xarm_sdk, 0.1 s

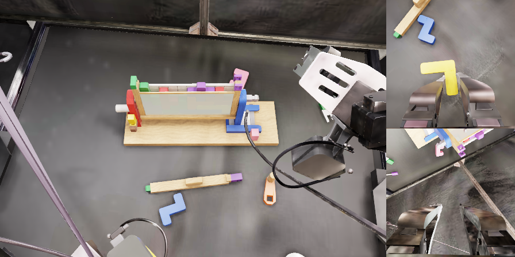R 137 -182 301, 76 25 -60, 9 88 47, 27. L -148 57 66, 37 -34 -86, -68 -73 0, 14. Camera -168 -42 699, 42 5 -90, 11 -99 -1
right.set_servo_cartesian([136.8, -182.4, 300.6, 141.8, 40.1, 147.4])
right.set_gripper_position(323)
left.set_servo_cartesian([-148.3, 57.4, 65.7, -179.7, -30.2, -43.2])
left.set_gripper_position(170)

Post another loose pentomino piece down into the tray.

right.set_servo_cartesian([136.8, -182.4, 300.7, 141.7, 40.1, 147.3])
left.set_servo_cartesian([-144.4, 56.0, 85.2, -181.2, -29.6, -43.0])
left.set_gripper_position(0)
